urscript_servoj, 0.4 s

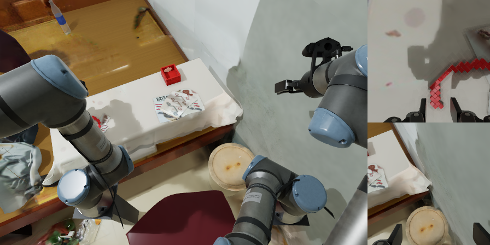R joints 59 -145 115 -84 -74 -28, 265 -317 428, 48 3 -87, 1 -100 -3, 87. L joints -50 -96 -130 -44 90 85, 407 568 50, 0 0 -100, -71 -70 0, 33. Camera -169 0 963, 51 3 -86, 3 -100 -2
servoj([1.0267, -2.5384, 2.0006, -1.4595, -1.2952, -0.4883]) # right
rq_move(1) # right
servoj([-0.8763, -1.6839, -2.2643, -0.7622, 1.5753, 1.4888]) # left
rq_move(158) # left

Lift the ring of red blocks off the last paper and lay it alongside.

servoj([-0.8764, -1.7213, -2.2764, -0.7127, 1.5753, 1.4786]) # left
